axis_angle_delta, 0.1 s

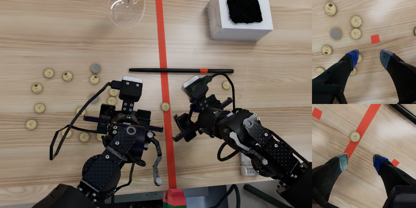R 269 -31 48, 34 21 -92, 52 -85 0, 44. L 270 120 42, 40 -8 -91, -18 -98 1, 39. Camera 151 201 701, 20 -24 -95, -6 -97 23

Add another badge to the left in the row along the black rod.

right position: 0.4 1.8 -0.8; rotation: 0.00 0.01 1.00 2.6; gripper: 4.4
left position: -0.8 3.8 0.1; rotation: 0.12 -0.01 0.99 4.2; gripper: 3.9
